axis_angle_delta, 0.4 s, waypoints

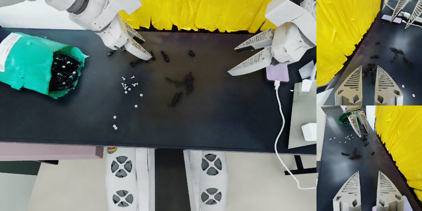R 554 -196 70, 19 46 -87, 92 -38 0, 69. L 624 67 41, 16 -47 -87, -94 -34 0, 52. Camera 236 29 549, 37 0 -93, -3 -100 -1

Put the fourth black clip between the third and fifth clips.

right gripper: 6.9
left position: -0.3 -0.2 -2.3; rotation: -0.20 0.15 0.97 2.2; gripper: 5.4
